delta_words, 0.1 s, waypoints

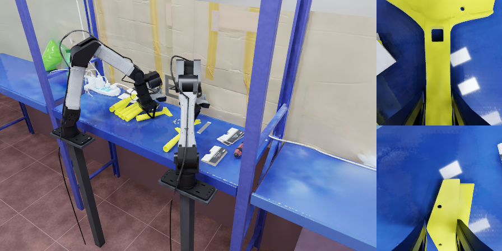R 14 734 1205, 5 100 1, 53 -2 -85, 33. L -188 736 1256, 19 97 13, 56 0 -83, 31. Camera 749, 0 54 84, 100 0 0

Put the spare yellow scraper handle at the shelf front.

R left 3 down 4 tipaway 0 close 11 L right 0 tipaway 0 close 11
